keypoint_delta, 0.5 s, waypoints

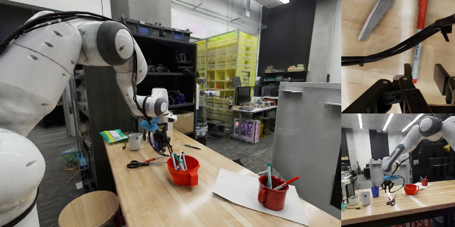R -56 381 872, 0 100 5, -62 -4 78, 34. Camera 432, 0 20 98, 100 1 0

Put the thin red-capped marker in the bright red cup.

R505531508495499488504504484
